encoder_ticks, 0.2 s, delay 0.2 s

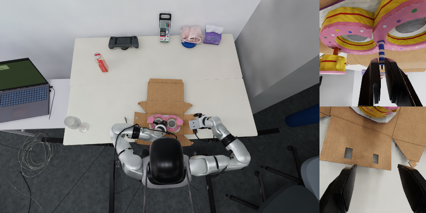R joints -13 -90 14 -27 12 12 54, 239 -194 82, 26 33 -91, 93 16 33, 53. L joints -77 42 -89 -36 71 -5 -72, 242 -15 68, 61 -29 -74, 43 90 0, 7. Camera 34 27 1016, 31 -1 -95, -4 -100 0
1899,1018,2208,1735,2190,2186,2662,53,1177,2521,1040,1639,2852,1996,1228,7

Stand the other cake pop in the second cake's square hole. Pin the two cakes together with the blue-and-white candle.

1600,1117,2473,1509,2079,2724,2851,52,1202,2511,1019,1665,2887,2003,1246,0
